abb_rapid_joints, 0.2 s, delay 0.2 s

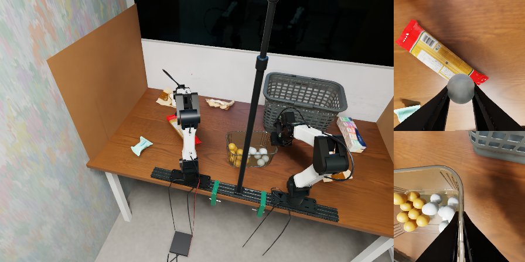R joints 20 70 41 -29 -5 6, 279 -135 122, 47 26 -85, 29 -95 -14, 7. L joints 21 92 66 -50 9 30, 323 350 128, 29 -4 -96, -16 -99 -1, 34. Camera -691 41 1022, 71 18 -68, 25 -97 0
T_ROB_R: MoveAbsJ [19.8,70.1,40.7,-28.8,-5.3,6.4], vmax, fine, tool0;
T_ROB_R: g_MoveTo 7.0;
T_ROB_L: MoveAbsJ [20.7,92.3,66.1,-49.6,9.1,29.9], vmax, fine, tool0;
T_ROB_L: g_MoveTo 33.7;

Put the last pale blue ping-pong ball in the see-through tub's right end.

T_ROB_R: MoveAbsJ [19.8,70.3,40.2,-28.2,-4.6,6.7], vmax, fine, tool0;
T_ROB_R: g_MoveTo 0.0;
T_ROB_L: MoveAbsJ [13.7,86.2,63.9,-54.9,10.3,20.4], vmax, fine, tool0;
T_ROB_L: g_MoveTo 26.7;
